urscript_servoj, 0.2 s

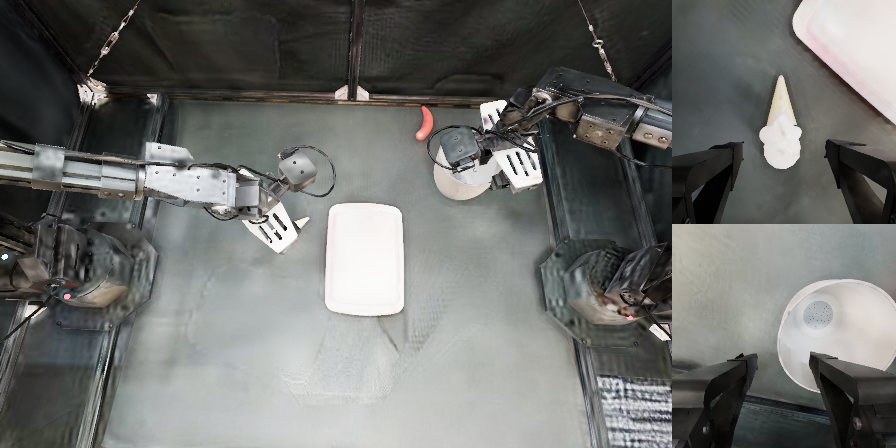R joints -37 -11 27 0 72 -52, 175 -240 142, 0 0 -100, 97 24 0, 43. L joints 11 -3 35 13 42 -39, 90 130 78, 19 -24 -95, -76 -65 1, 60. Camera -171 26 769, 36 0 -93, 3 -100 1
servoj([-0.6501, -0.1938, 0.4791, 0.0078, 1.2571, -0.9018]) # right
rq_move(76) # right
servoj([0.1858, -0.0458, 0.6154, 0.2281, 0.7363, -0.6889]) # left
rq_move(6) # left

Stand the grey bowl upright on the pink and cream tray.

servoj([-0.6512, -0.1822, 0.5261, 0.0088, 1.1975, -0.9039]) # right
rq_move(80) # right
servoj([0.1914, -0.0221, 0.6138, 0.2369, 0.7362, -0.6864]) # left
rq_move(0) # left
